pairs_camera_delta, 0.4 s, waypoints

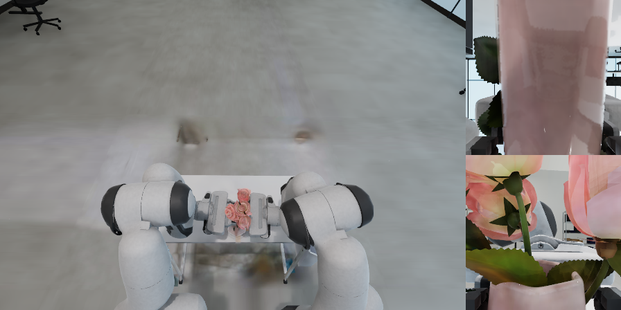R 38 259 1030, -100 -8 3, 8 -77 63, 77. L 5 260 1029, 100 7 -3, 8 -76 65, 78. Camera 1134, 2 -64 -77

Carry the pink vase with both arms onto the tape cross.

R: position x=+18 y=+0 z=-8 rotation rx=-0.4 ry=+0.3 rz=-0.1 grip=+1 | L: position x=-15 y=-5 z=-4 rotation rx=+0.6 ry=+0.2 rz=+0.4
